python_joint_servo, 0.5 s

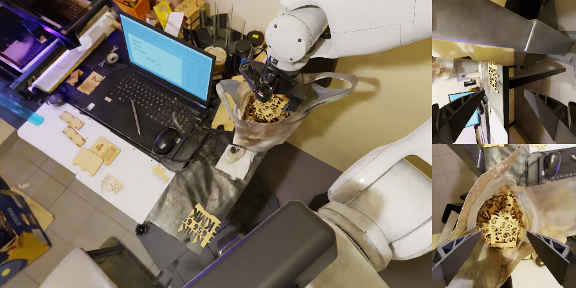R joints -100 46 86 -127 40 11 54, 289 -300 272, -1 0 -100, 97 26 -1, 89. L joints 72 -4 16 -108 69 7 38, 89 185 36, 30 -80 -52, -19 49 -85, 88. Camera 113 7 848, 26 -19 -95, -59 -81 0
right.servo_j([-1.743, 0.796, 1.502, -2.210, 0.706, 0.191, 0.940])
right.gripper.move(0.089)
left.servo_j([1.261, -0.078, 0.276, -1.885, 1.209, 0.119, 0.657])
left.gripper.move(0.088)

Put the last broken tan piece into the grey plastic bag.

right.servo_j([-1.653, 0.819, 1.507, -2.197, 0.743, 0.159, 1.022])
right.gripper.move(0.090)
left.servo_j([1.248, -0.131, 0.265, -1.900, 1.196, 0.127, 0.527])
